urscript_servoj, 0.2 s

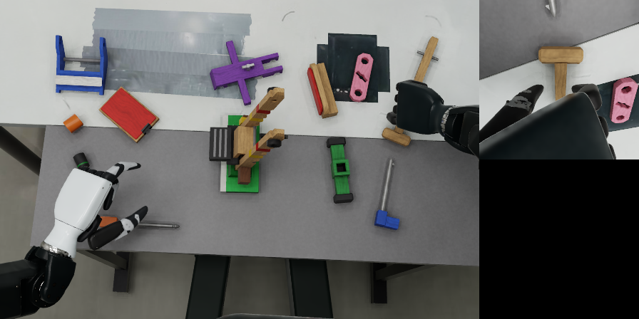R joints -73 -53 92 24 -60 -25 -9, 524 -289 36, 23 -10 -97, 38 93 -1, 35, tips -11 66 197, -5 118 196, -15 81 136, -37 91 130, -58 103 126. L joints -35 72 -85 -30 -7 15 58, 356 206 122, 33 -89 -33, 89 17 43, 66, tips 13 38 181, 25 153 188, 33 95 136, 54 101 128, 77 112 122. Camera 129 26 1140, 26 1 -96, 3 -100 0
servoj([-1.2672, -0.9297, 1.5979, 0.4109, -1.0450, -0.4283, -0.1494]) # right
rq_move(161) # right
set_thumb([-0.011, 0.066, 0.197]) # right
set_index([-0.005, 0.118, 0.196]) # right
set_middle([-0.015, 0.081, 0.136]) # right
set_ring([-0.037, 0.091, 0.130]) # right
set_little([-0.058, 0.103, 0.126]) # right
servoj([-0.6170, 1.2644, -1.4894, -0.5311, -0.1235, 0.2658, 1.0172]) # left
rq_move(81) # left
set_thumb([0.013, 0.038, 0.181]) # left
set_index([0.025, 0.153, 0.188]) # left
set_middle([0.033, 0.095, 0.136]) # left
set_ring([0.054, 0.101, 0.128]) # left
set_little([0.077, 0.112, 0.122]) # left

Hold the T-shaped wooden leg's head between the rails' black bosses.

servoj([-1.2657, -0.9307, 1.5986, 0.4099, -1.0444, -0.4217, -0.1534]) # right
rq_move(171) # right
servoj([-0.6154, 1.2644, -1.4862, -0.5311, -0.1225, 0.2660, 1.0152]) # left
rq_move(61) # left
set_thumb([0.014, 0.039, 0.182]) # left
set_index([0.025, 0.152, 0.188]) # left
